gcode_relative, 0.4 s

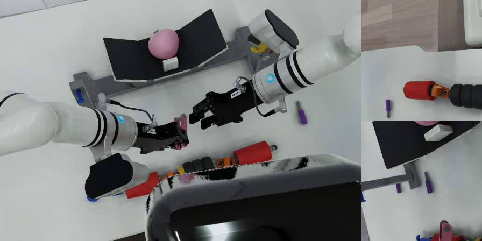R 308 -42 147, 4 74 -68, -23 -65 -72, 26. L 280 10 137, 1 -64 -77, 2 77 -64, 16. Camera 16 71 922, 36 -9 -93, -24 -97 0

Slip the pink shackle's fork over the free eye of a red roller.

T1 G91 G1 X0.4 Y8.7 Z-0.2 A1.5 B3.2 C-1.5 S26.1
T2 G91 G1 X0.0 Y0.0 Z0.0 A0.1 B-0.1 C-0.1 S0.0
